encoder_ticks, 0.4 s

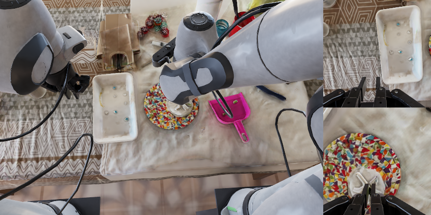R joints 27 3 -2 -149 2 154 -18, 404 -110 84, 3 2 -100, 65 -76 0, 8. L joints -14 -29 1 -159 1 130 -12, 346 221 206, 0 1 -100, -5 -100 -1, 21. Camera -3 -2 863, 41 -5 -91, -6 -100 2
2354,2086,2025,348,2068,3803,1840,8,1888,1721,2060,242,2061,3524,1916,21

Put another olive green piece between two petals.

2368,2145,2029,390,2062,3799,1910,0,1888,1721,2060,242,2061,3524,1916,21
